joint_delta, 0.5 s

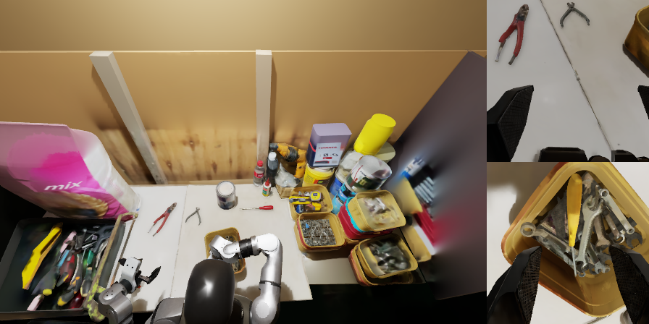R joints -102 -29 80 -24 10 45 78, 196 16 139, -1 0 -100, 52 85 0, 51. L joints 23 39 73 -46 -19 72 -79, 160 291 187, 76 -27 -59, -31 -95 4, 82. Camera -50 -61 1051, 66 0 -75, 3 -100 2

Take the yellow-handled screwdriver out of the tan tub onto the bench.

R524530579547505468419480
